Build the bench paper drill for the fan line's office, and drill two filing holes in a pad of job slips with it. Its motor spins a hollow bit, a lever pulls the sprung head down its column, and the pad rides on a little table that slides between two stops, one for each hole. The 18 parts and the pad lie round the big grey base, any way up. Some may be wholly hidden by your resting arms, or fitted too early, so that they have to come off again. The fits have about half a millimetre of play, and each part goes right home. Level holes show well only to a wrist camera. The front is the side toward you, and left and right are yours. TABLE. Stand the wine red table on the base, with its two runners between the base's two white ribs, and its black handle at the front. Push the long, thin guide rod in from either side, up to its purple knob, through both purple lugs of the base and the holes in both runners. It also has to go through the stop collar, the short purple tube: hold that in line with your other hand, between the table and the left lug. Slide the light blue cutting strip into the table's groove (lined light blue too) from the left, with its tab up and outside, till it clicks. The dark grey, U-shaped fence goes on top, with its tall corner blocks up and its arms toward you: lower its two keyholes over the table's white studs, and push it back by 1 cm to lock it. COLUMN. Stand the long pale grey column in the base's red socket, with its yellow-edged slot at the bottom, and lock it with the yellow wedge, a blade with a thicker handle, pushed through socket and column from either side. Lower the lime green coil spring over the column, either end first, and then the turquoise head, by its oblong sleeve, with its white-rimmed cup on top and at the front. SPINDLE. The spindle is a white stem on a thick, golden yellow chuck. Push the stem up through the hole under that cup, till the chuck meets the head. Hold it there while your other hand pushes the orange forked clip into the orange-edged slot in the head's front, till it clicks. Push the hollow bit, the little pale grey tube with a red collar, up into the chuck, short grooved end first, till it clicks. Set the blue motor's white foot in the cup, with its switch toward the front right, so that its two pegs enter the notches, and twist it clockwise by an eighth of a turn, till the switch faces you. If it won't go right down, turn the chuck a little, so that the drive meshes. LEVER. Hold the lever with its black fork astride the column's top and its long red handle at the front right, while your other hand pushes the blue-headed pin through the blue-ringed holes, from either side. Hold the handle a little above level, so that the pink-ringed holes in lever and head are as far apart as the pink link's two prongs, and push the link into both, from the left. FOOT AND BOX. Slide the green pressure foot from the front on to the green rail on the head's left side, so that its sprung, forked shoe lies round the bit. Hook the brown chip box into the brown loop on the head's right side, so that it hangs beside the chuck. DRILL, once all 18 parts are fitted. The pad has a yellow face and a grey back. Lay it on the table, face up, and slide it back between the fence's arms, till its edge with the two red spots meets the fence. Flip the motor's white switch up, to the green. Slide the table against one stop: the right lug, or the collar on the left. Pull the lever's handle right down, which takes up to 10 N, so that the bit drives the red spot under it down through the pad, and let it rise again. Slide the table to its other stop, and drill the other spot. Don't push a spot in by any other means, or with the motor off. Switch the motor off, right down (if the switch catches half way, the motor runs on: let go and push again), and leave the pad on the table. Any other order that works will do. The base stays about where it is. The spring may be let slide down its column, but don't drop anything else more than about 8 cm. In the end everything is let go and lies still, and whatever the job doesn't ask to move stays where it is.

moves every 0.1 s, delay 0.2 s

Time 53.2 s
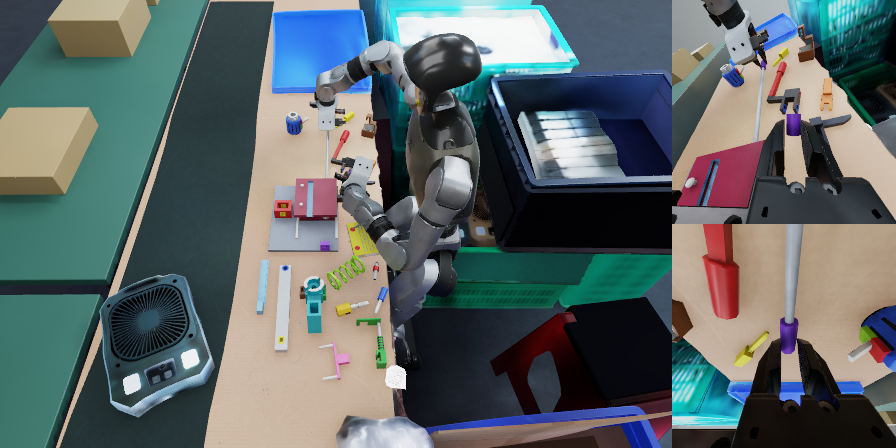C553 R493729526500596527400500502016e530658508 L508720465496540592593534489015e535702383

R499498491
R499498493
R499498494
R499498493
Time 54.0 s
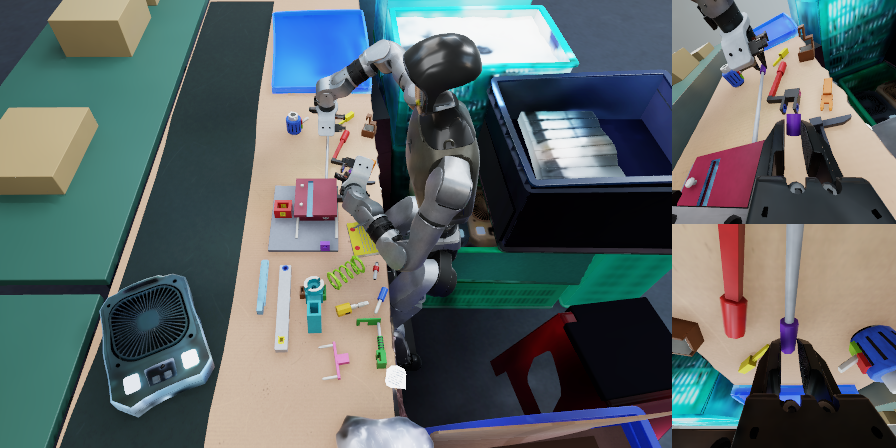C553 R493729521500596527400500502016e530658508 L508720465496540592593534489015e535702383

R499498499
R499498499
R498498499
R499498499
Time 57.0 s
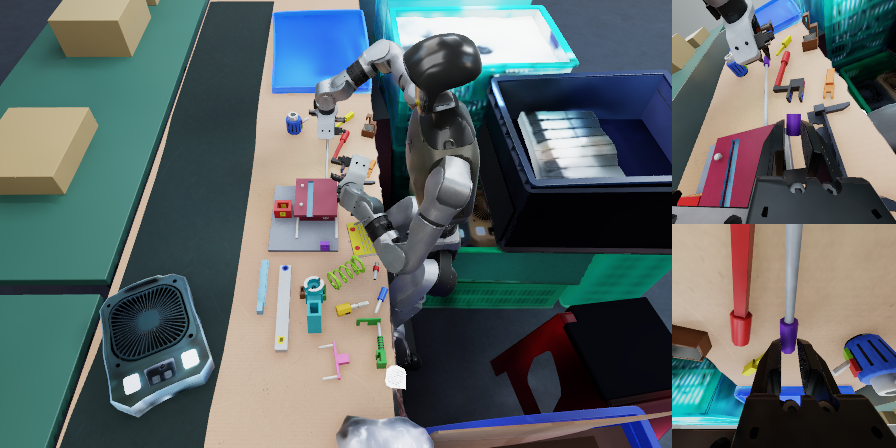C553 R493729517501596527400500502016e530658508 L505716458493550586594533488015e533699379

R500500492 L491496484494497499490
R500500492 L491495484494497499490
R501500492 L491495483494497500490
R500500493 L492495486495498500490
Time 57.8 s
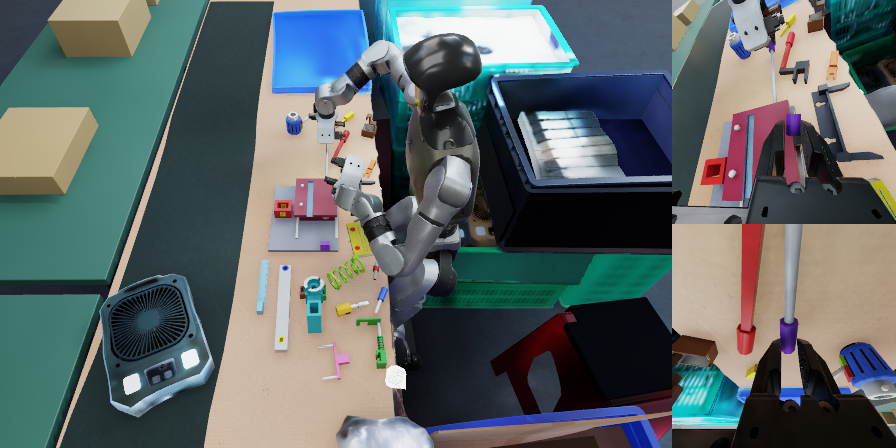C553 R493729512501596527400500503016e529658508 L501714448490561579594531488015e530694375

R500500492 L491496483494496500490
R500500491 L490496483494497500490
R500500492 L491496485495497500490
R499500493 L491497484495496500490
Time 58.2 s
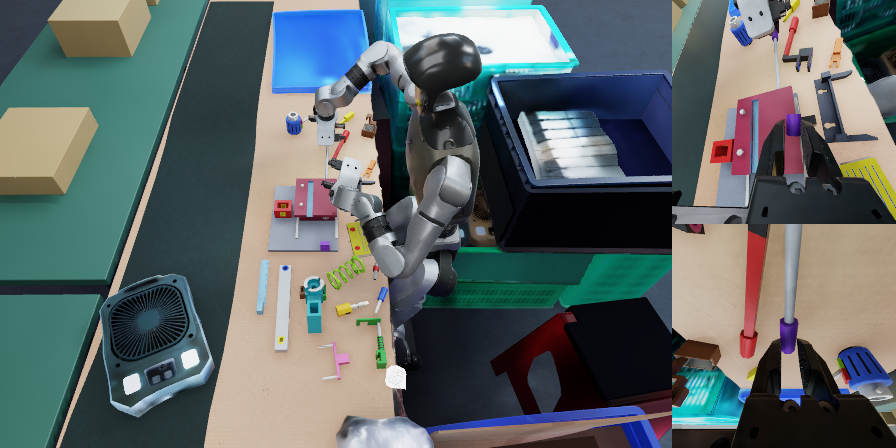C553 R493729510501596527400500503016e528658507 L499713443487566574595530489015e529692372

R500500493 L492498483495496500490
R499500492 L491498481495496500490
R500500492 L491498482495496500490
R499500492 L490497482495496500490
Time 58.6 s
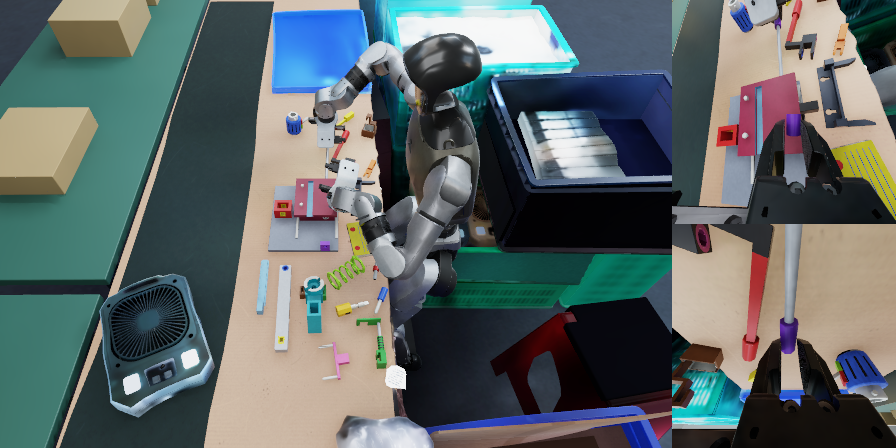C553 R493729508501596527400501503016e527659507 L497713438486570570595529491015e528690370

R499500492 L490497482495495500490
R499500493 L491498484495496500490
R499500493 L492500484495496500490
R500500493 L492503483495496500490
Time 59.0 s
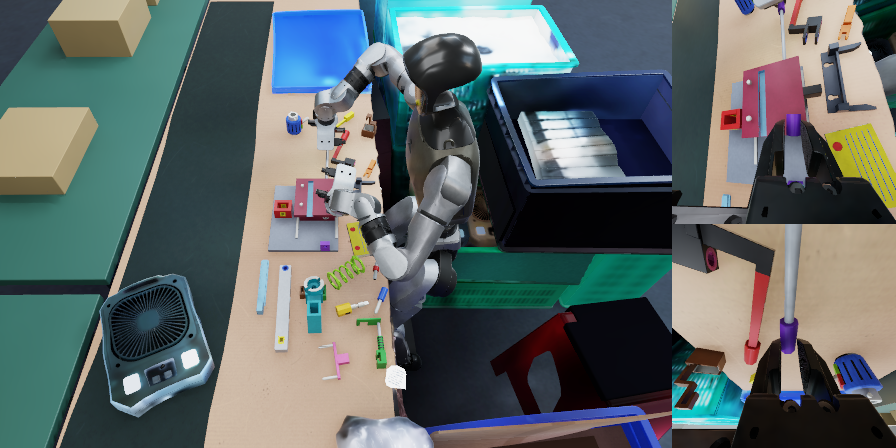C553 R493729505501596526400501503016e526659506 L495713432484575564596527492015e529687368

R499499492 L491504482495495500490
R499499492 L491505482495495501490
R499500492 L490506481495494501490
R499500492 L490506480495494501490
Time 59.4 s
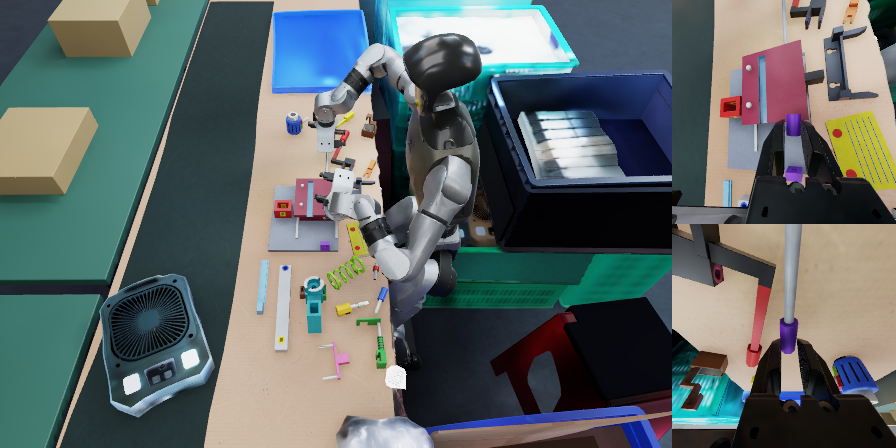C553 R493729503502596527400501504016e526660506 L494715428483578559596526494015e529686366

R499500493 L490505482495495501490
R499499493 L490508484496496501490
R499499492 L491511487496496501490
R499499492 L492514488497496501490
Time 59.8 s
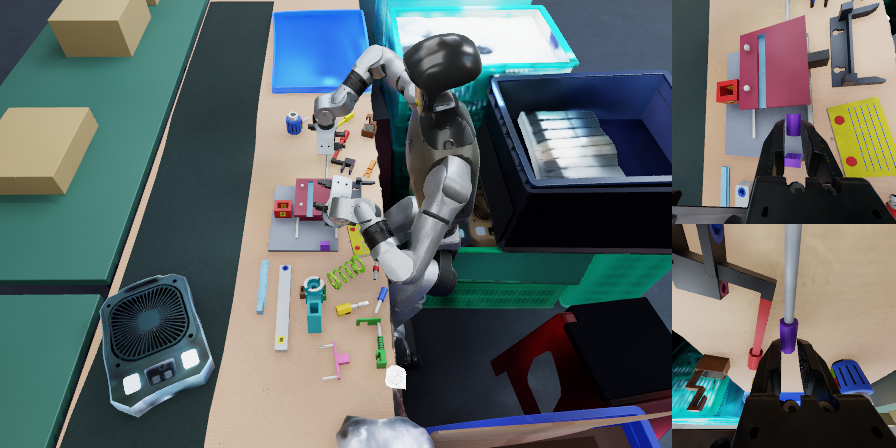C553 R493729501502596527400501504016e525660505 L493717423481581555597526496015e531685364

R499500492 L492514488497496502490e507506500
R499500493 L492513488497497502490
R499499493 L491510489497497502490
R499499494 L491507490497497502490
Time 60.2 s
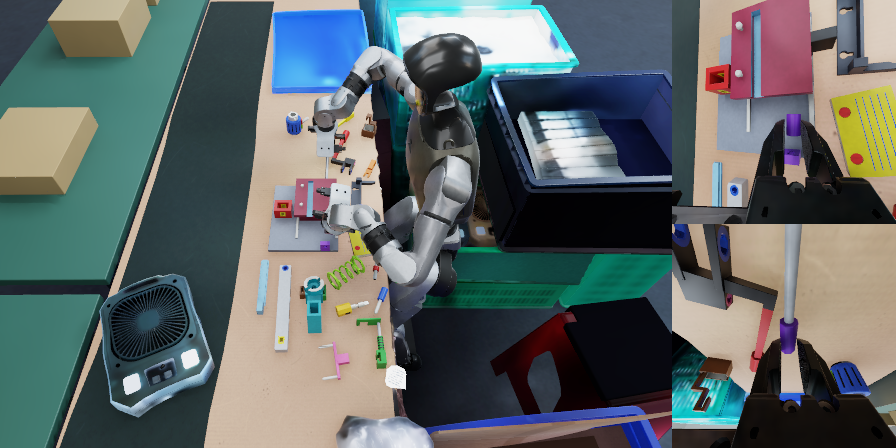C553 R493729498502596527400501504016e524661505 L493723421480583552597525498015e532686364

R499500495 L493506492498497501490
R499500493 L495503494
R499500492 L495501495
R499499491 L495500495
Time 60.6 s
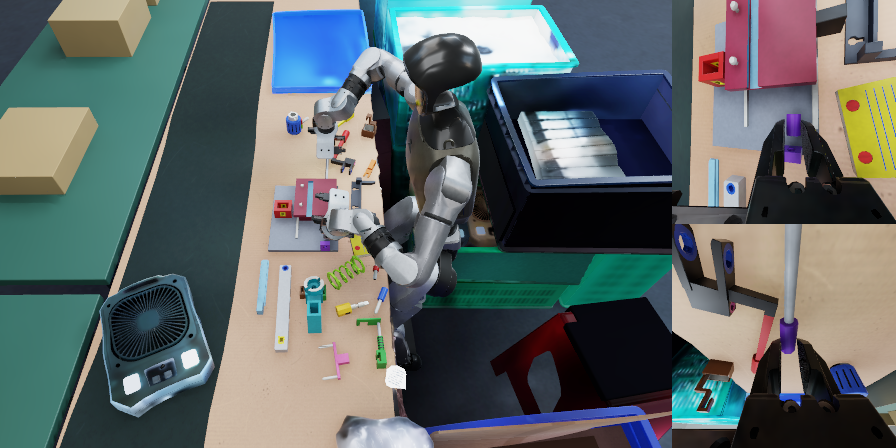C553 R493729497502596527400501504016e523661504 L492725419479584551597525498015e533687364

R499499491 L495500495
R499499492 L495500495
R499500493 L496500496
R499500494 L497499497
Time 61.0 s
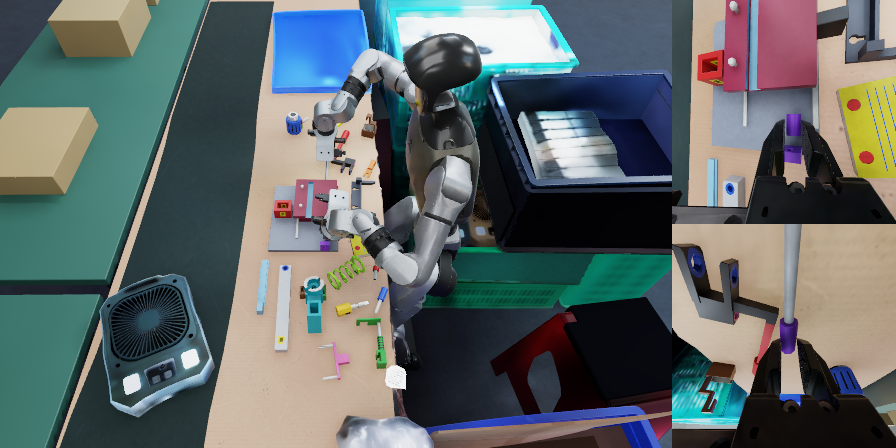C553 R493729494502596527400501504016e522662503 L491725419479584550597525499015e533687364

R499500494 L498499498
R499499494 L499500499
R499499493
R499499493
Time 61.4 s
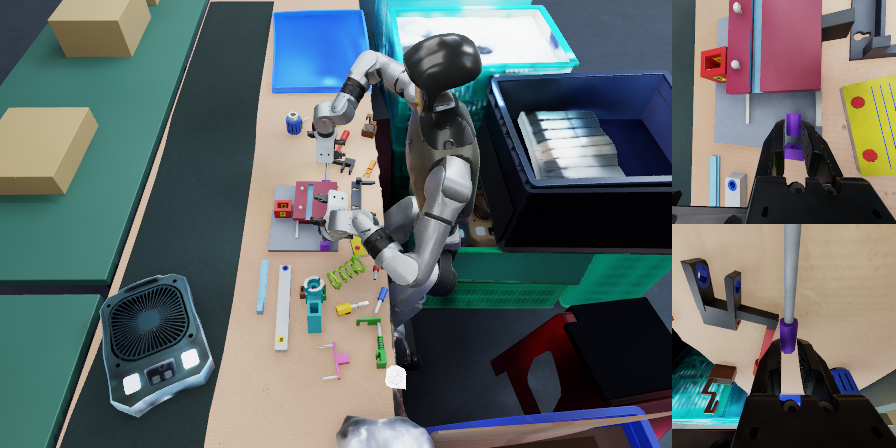C553 R493729493502596527400501504016e521662502 L491725418478584550597526499015e534687364

R499500493
R500500493
R500500493
R500499494
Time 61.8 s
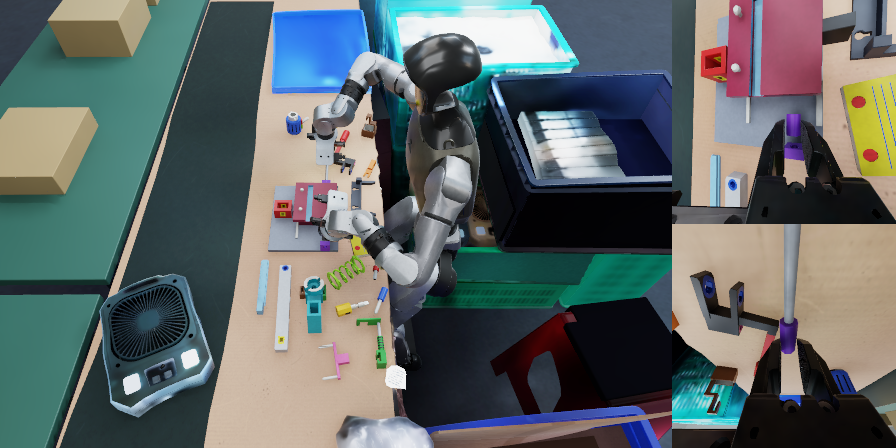C553 R493729490502596527400501504016e520663501 L491725418478584550597526500015e534687364

R500499496
R500500497
R499500498
hold
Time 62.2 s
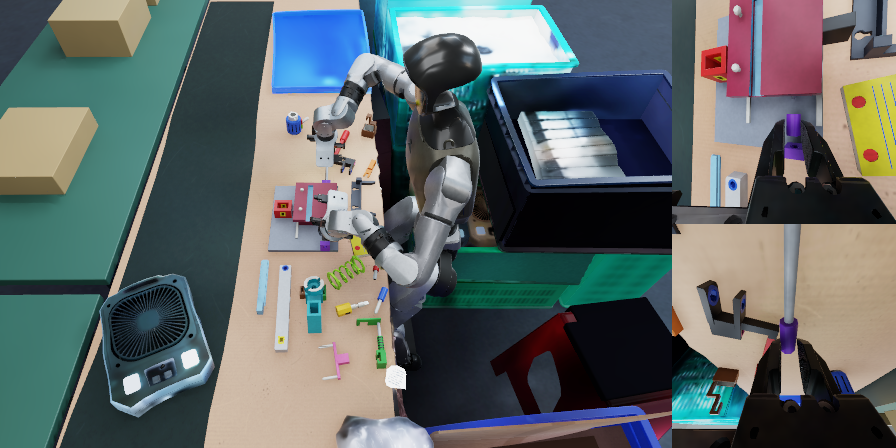C553 R493729489502596527400500504016e519663501 L491725418477584550597526500015e534687364

hold
hold
L500505499
L500509498499501500490
R500500494 L500508499
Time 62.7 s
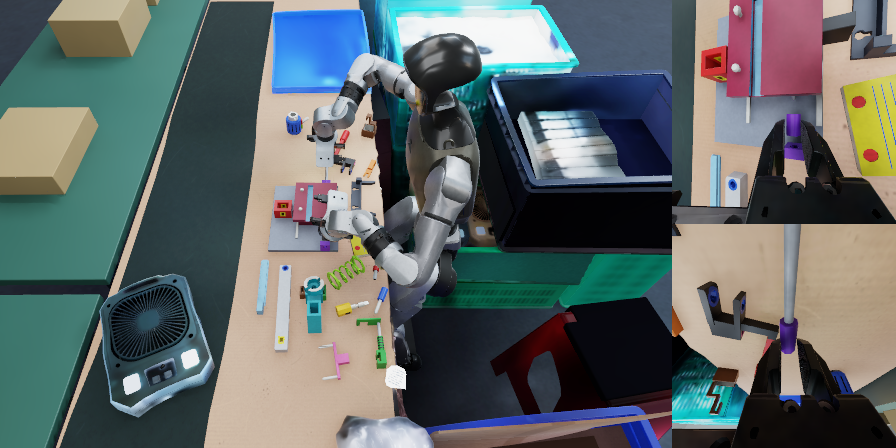C553 R492729489501596527400500503016e519663500 L491725418477584550597526500015e534687364

R500500490 L500504501
R500500492
R501500494 L501500502
R501500493
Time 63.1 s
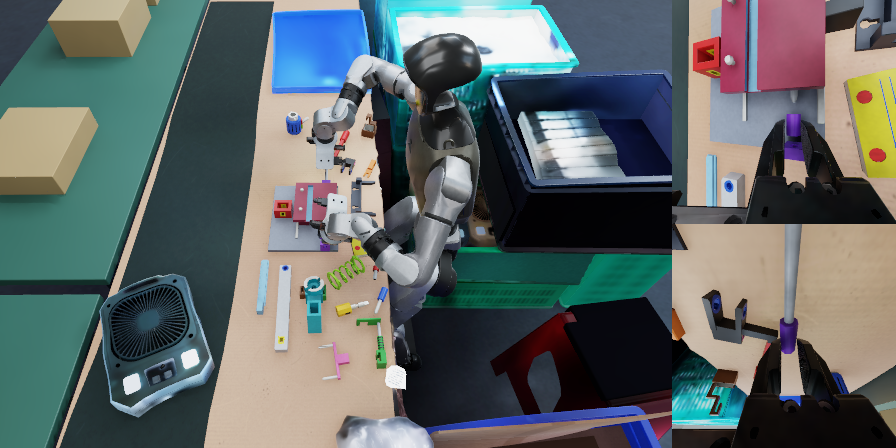C553 R492729486500596527400500502016e517664499 L490728417478584549597526499015e534688364

R500500492
R501500492
R501500493
R501500494
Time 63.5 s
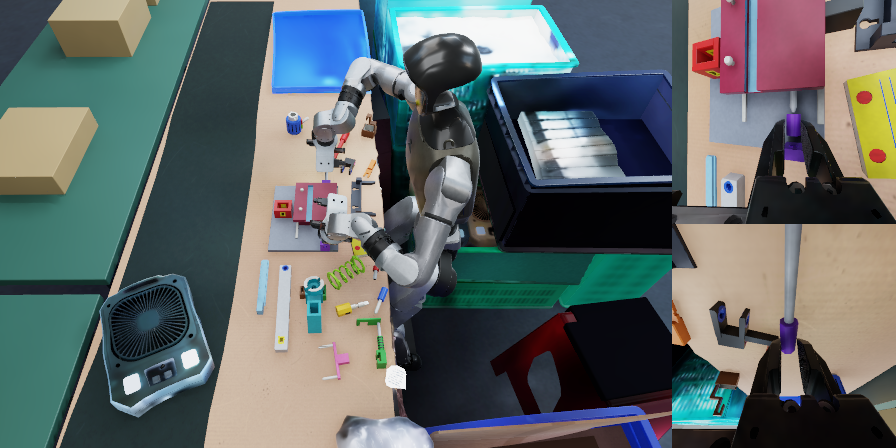C553 R492729484500596527400500502016e516664498 L490728418478584549596526499015e534688364

R500500494
R500500493
R500500492
R500500491
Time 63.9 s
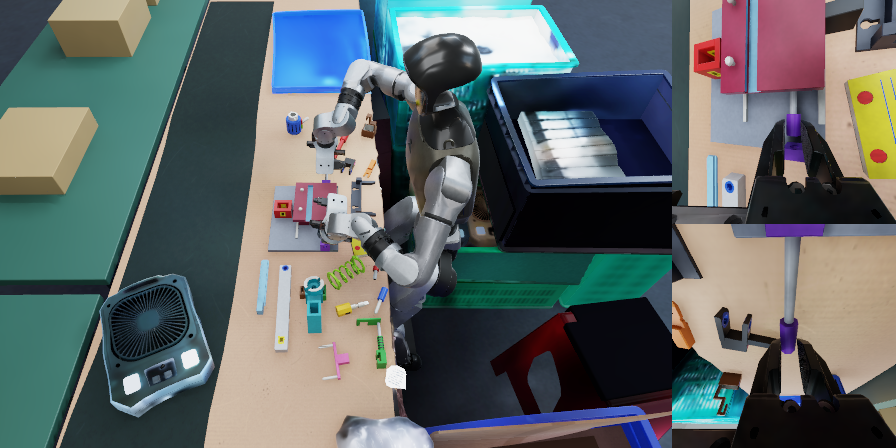C553 R492729483501596528400500503016e515665496 L490727418477584549596527499015e534688364

R500500490
R500500493498500499490
R501500494
R500500493
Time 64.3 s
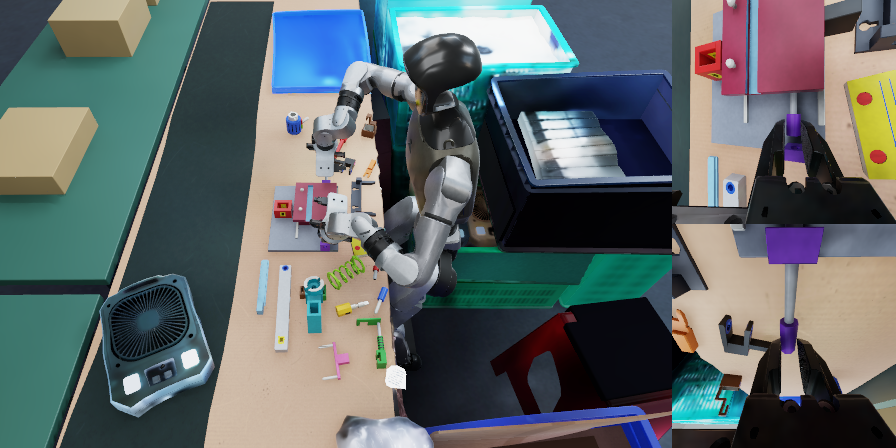C553 R492729480500596528400500503016e514665495 L490727418477584549596527498015e534688364

R500500492
R500499493
R501499493
R501500495
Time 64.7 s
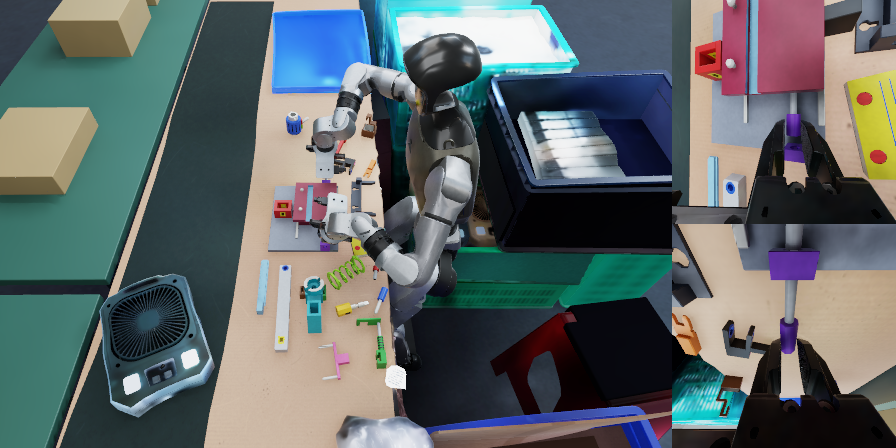C553 R492729478501596527400500502016e513666494 L490727418477584549596527498015e534688364

R501500497
hold
hold
hold
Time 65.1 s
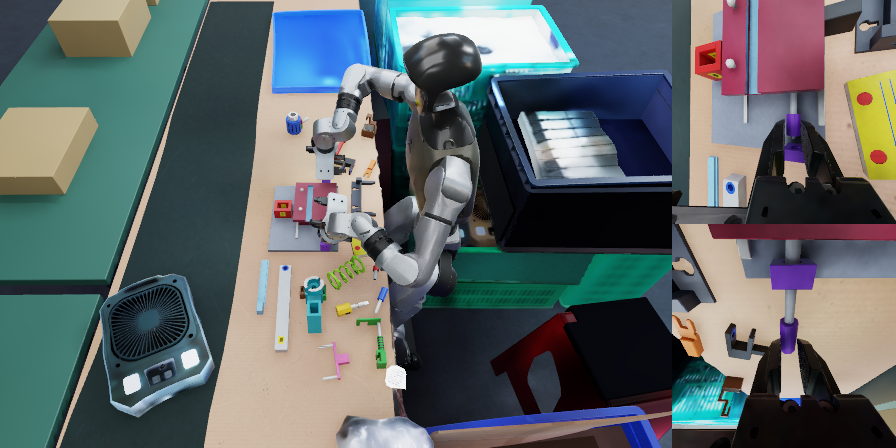C553 R492729477501596527400500502016e513666494 L490727418477584549596527499015e534688364

hold
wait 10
L500500500500500500514
L500500500500500500511
L499499500501500500508
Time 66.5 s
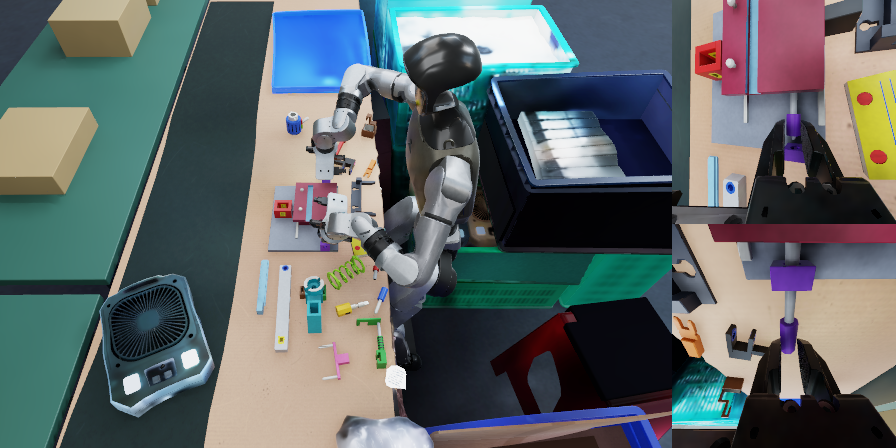C553 R492729477501597526400500503016e513666494 L490727418477584549596527499017e534688364

L497497501
L497497501
L497497501
L499493498
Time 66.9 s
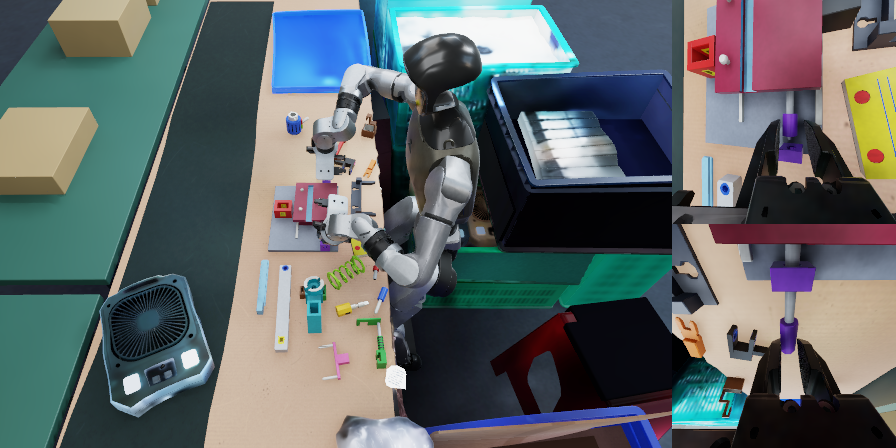C553 R493729477501597526400500503016e513666494 L491728418479584549597525499025e534688364

L501488494
L503485493
L504485493
L504485493
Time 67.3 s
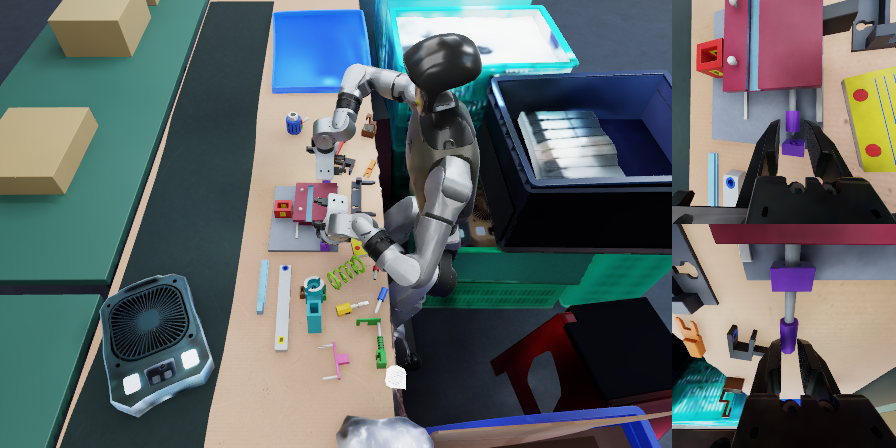C553 R493729477501597526400500503016e513666494 L491725416478584549596526499025e535686362

L504485492
L503490495
L502496498
hold
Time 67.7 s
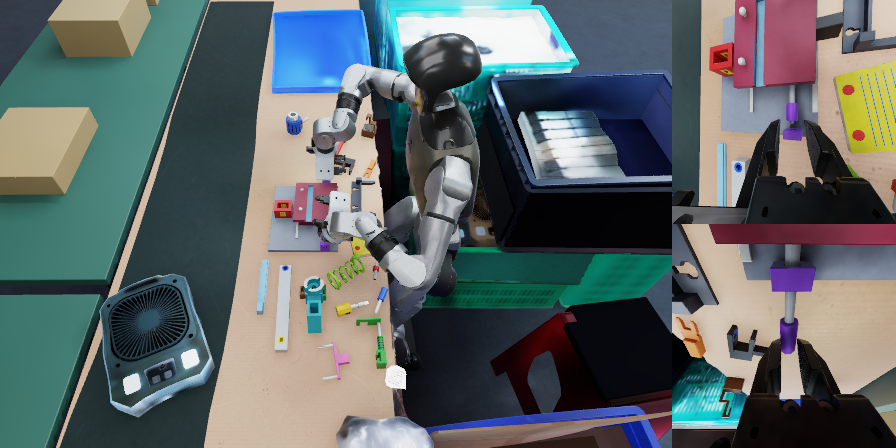C553 R493729477501597526400500503016e513666494 L492720413478584550596526499025e536684360

hold
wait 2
R500500496
R500500492
R500500490
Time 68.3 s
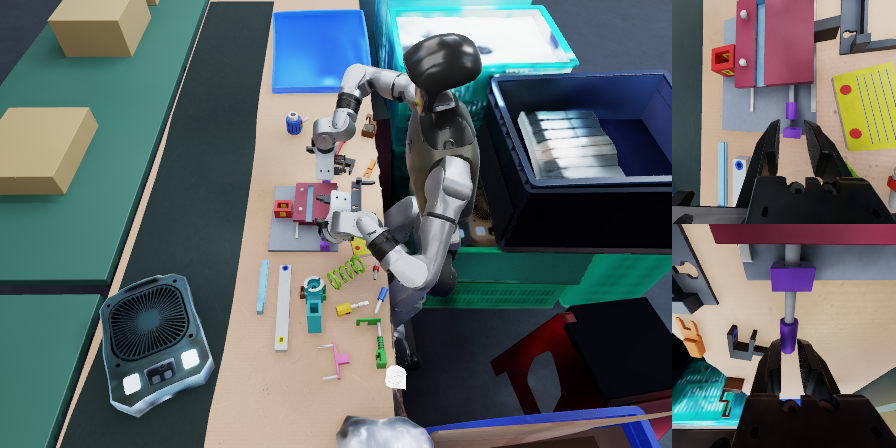C553 R493729477501597526400500503016e513666493 L492720413478584550596526499025e536684360

R500500489
R500500490
R500500491
R500500493
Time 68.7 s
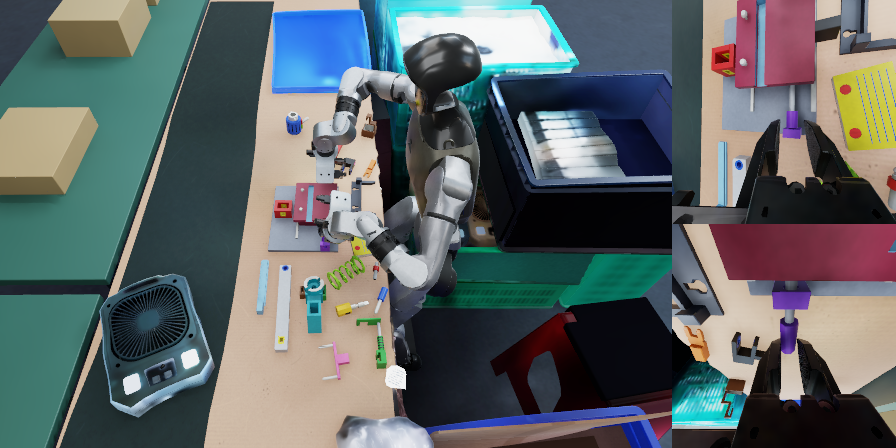C553 R493729473501597526400500502016e511667491 L492720413478584550596526499025e536684360

R500499494
R500499494
R500500494
R500500494
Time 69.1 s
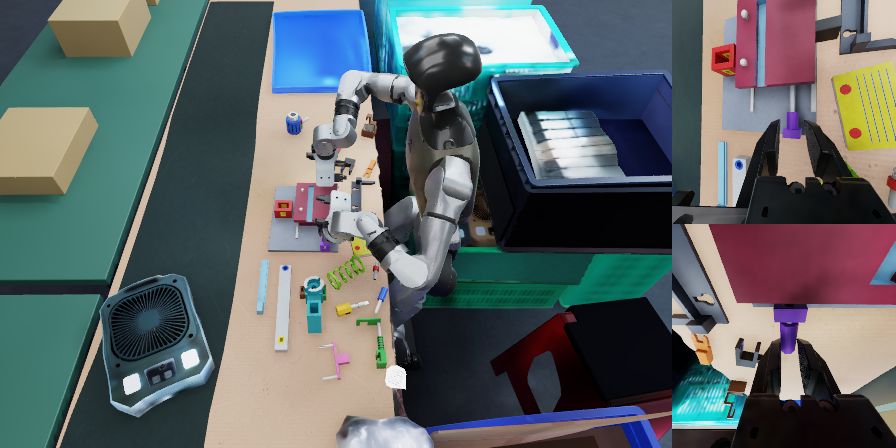C553 R493729471501596526400500502016e510668489 L492720413478584550596526499025e536684360

R500500497
R499499498
R499499498
R499499498
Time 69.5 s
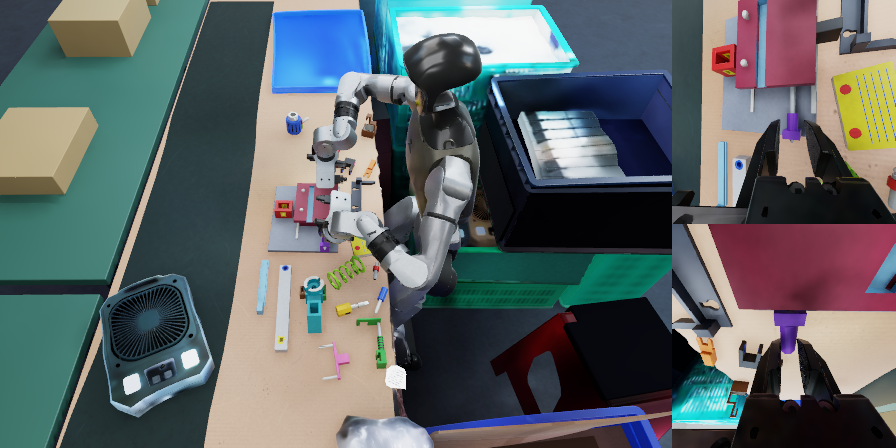C553 R493729470502596527400501503016e510668488 L492720413478584550596526499025e536684360

R499500498
R499500498
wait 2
R499499499500500501514
R499500499500501501511
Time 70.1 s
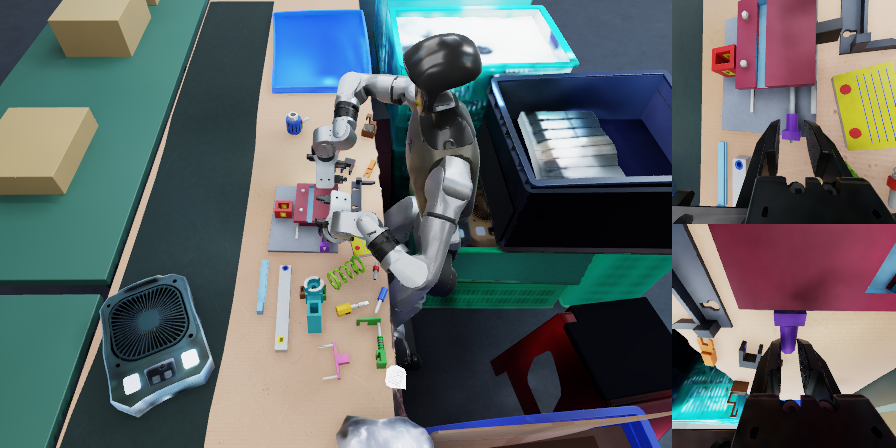C553 R493729469502596527400501503016e509668487 L492720413478584550596526499025e536684360

R500491497500501500508
R503485498
R504479497
R506480498
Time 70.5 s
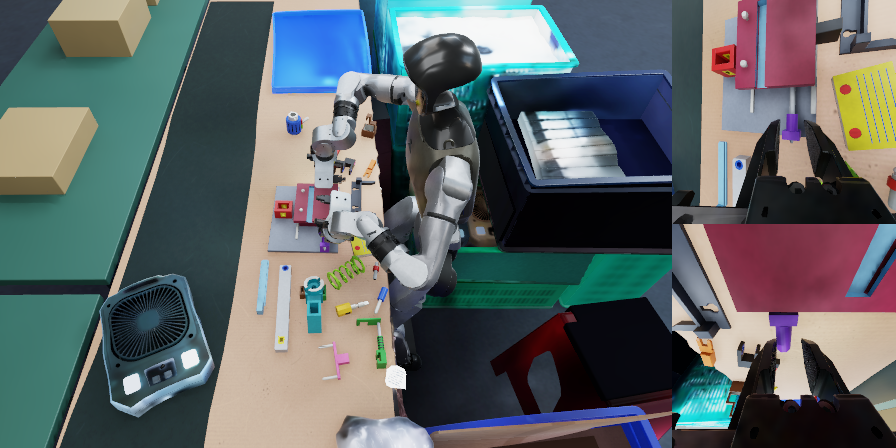C553 R491725467499597526400498502026e509666486 L492720413478584550596526499025e536684360

R507489500501501497500
R506497503501501497500
R505502504
R504502504
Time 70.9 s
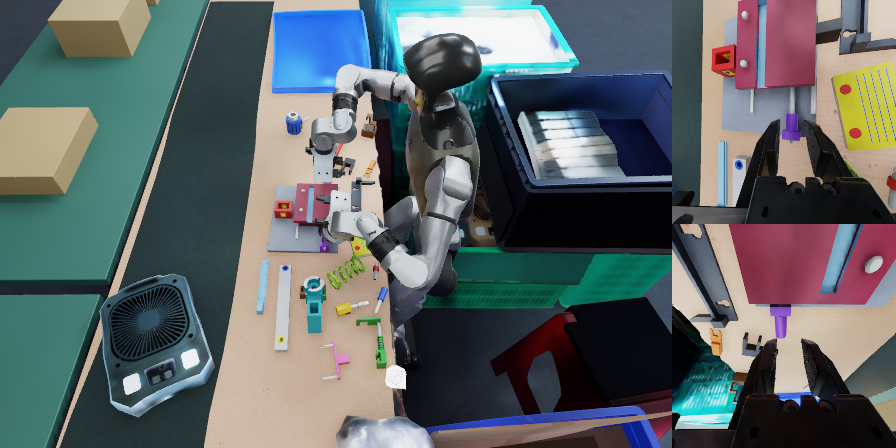C553 R491719466499597526400498502026e507662486 L492720413478584550596526499025e536684360

R503502503
R503502503
R503502503
R502501502
R501501502
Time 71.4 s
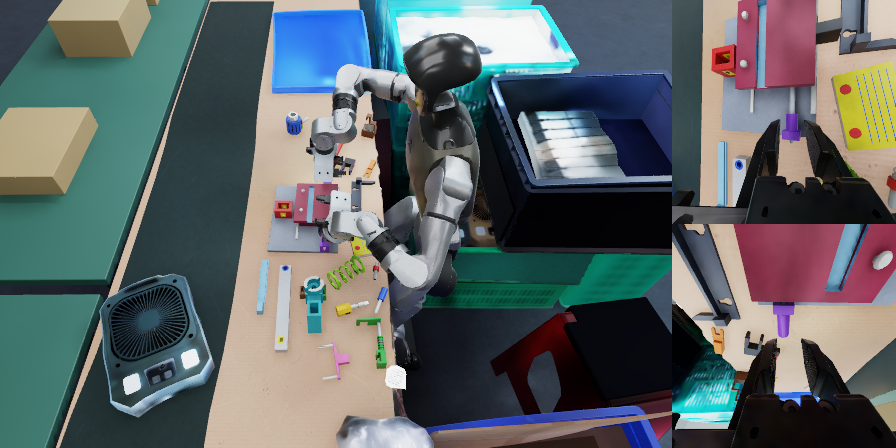C553 R492720466500597526400500503026e508662486 L492720413478584550596526499025e536684360

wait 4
L498495496500498501500
L497491492501495501500
L497487490502493500500
L496486491503493500500
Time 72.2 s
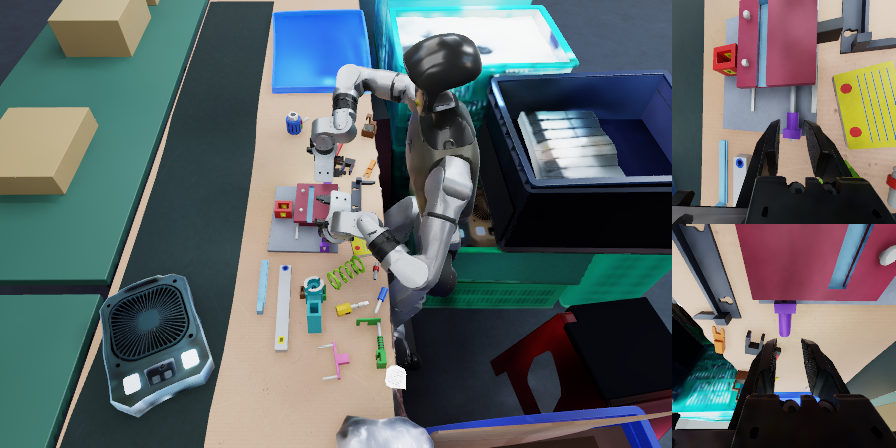C553 R492720467501596526400500503026e508662486 L492719412476584549596527501025e537683359

L495486491503493501500
L497491494502495501500
L495493492503494501500
L493493489504491501500
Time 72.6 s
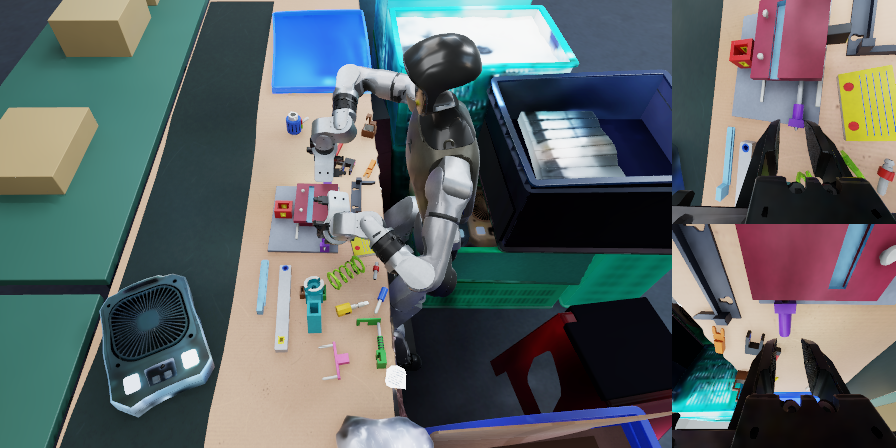C553 R492720467501596526400500503026e508662486 L491715409472582550596527510025e539682358

L491492486504488501500
L491493488503489501500
L491494488503489501500
L491495487504488501500
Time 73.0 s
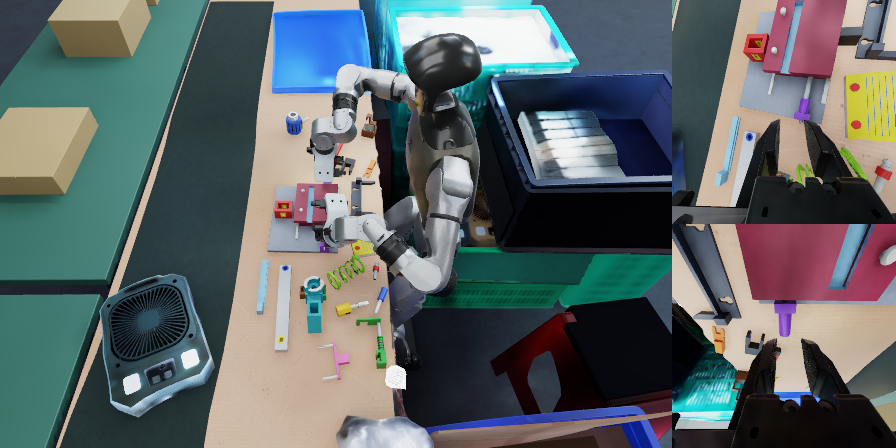C553 R492720467501596526400500503026e508662486 L489713405466580549594527522025e541682357

L490495485505487502500
L492496489504490502500
L491497489504490501505
L490497487504488501505
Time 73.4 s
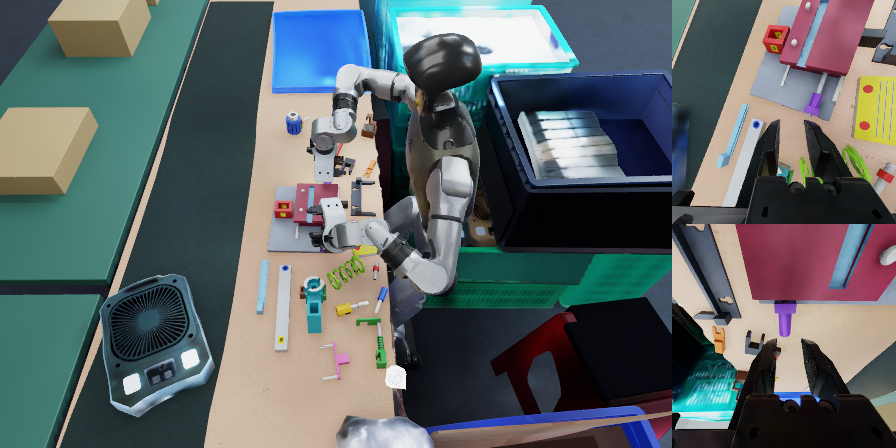C553 R492720467501596526400500503026e508662486 L486712401458577548590527535025e543683357

L489498485505486501500
L492499489503490501500
L492499489503490501500
L491500487504488501500
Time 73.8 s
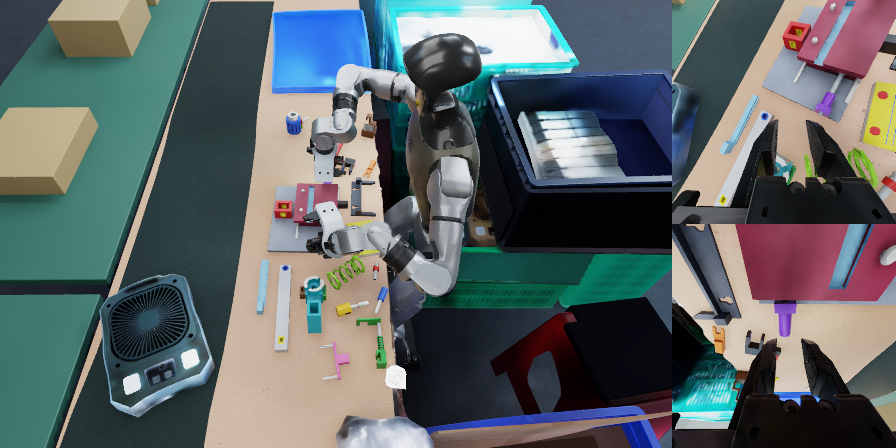C553 R492720467501596526400500503026e508662486 L483711397451574546584526548030e545685358

L490500485505486500500
L492500489504490500500
L492501488503490500506
L491502487504488501506
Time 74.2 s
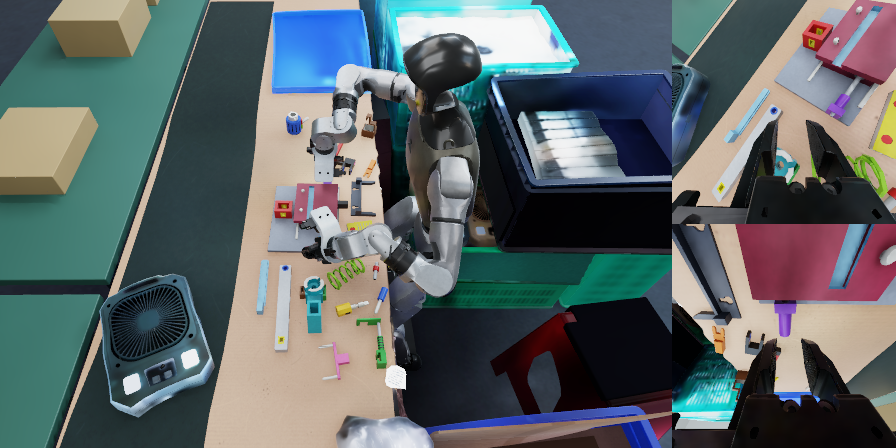C553 R492720467501596526400500503026e508662486 L481710393445572542577524559030e546687359

L490502485505486501500
L493501489503490500500
L493501488503490500500
L492502487504489500500
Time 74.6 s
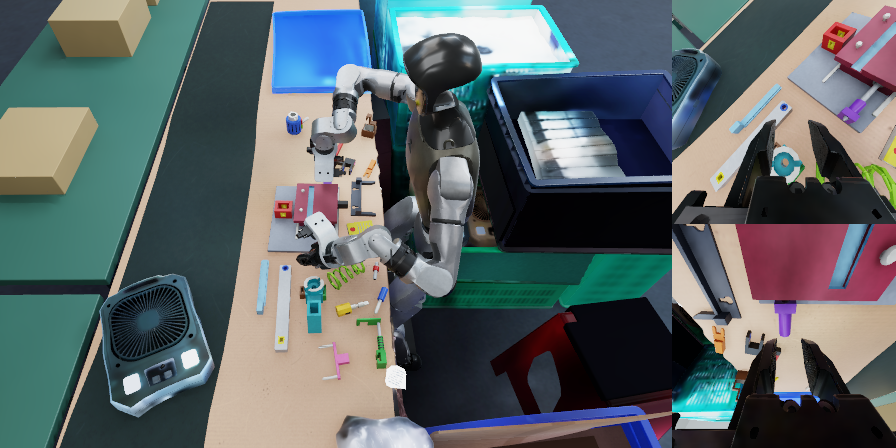C553 R492720467501596526400500503026e508662486 L478711389439569538568522570035e546689360

L489503485505487501500
L493503489503490500500
L493503489503490500505
L491503488503489501505
